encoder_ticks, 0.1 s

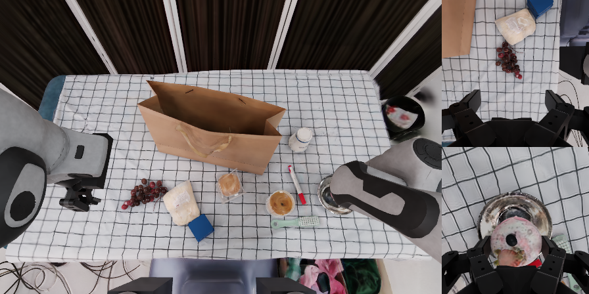R joints -15 -3 -10 -157 -1 154 40, 357 -416 102, -1 0 -100, -94 33 1, 66. L joints 0 -41 0 -153 0 113 46, 337 244 322, 2 0 -100, -100 2 -2, 85. Camera 203 -24 842, 38 0 -93, 0 -100 0
1876,2018,1938,261,2037,3801,2504,66,2043,1584,2045,308,2045,3339,2566,85

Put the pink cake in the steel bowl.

1877,2056,1938,262,2051,3839,2493,51,2043,1584,2045,308,2045,3339,2566,85
